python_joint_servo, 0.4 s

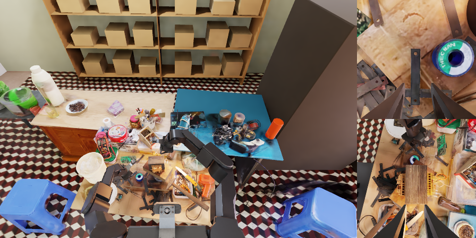R joints -74 10 70 -58 -73 50 68, 520 57 374, -3 49 -87, 100 7 0, 25. L joints 37 -29 -33 41 24 -45 -43, 512 309 68, 23 -25 -94, -71 -70 1, 38. Camera -96 -25 1340, 68 -2 -73, -1 -100 2
right.servo_j([-1.285, 0.175, 1.222, -1.007, -1.279, 0.872, 1.190])
right.gripper.move(0.025)
left.servo_j([0.653, -0.503, -0.575, 0.713, 0.416, -0.794, -0.746])
left.gripper.move(0.038)

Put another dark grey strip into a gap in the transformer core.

right.gripper.move(0.026)
left.servo_j([0.662, -0.495, -0.591, 0.679, 0.399, -0.794, -0.709])
